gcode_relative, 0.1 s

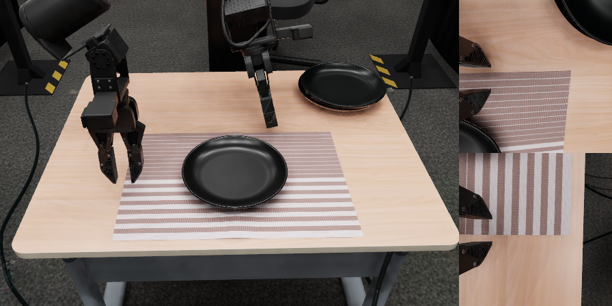R 462 -235 34, 18 -1 -98, 2 -100 2, 31. L 290 74 32, 36 23 -90, 93 -5 36, 31. Camera 1063 -28 615, -75 1 -66, 2 100 -1

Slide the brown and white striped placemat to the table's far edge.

T1 G91 G1 X-1.9 Y-1.2 Z18.1 A0.0 B0.0 C0.0 S43.2
T2 G91 G1 X-1.9 Y0.4 Z18.4 A-0.1 B0.1 C0.1 S43.2
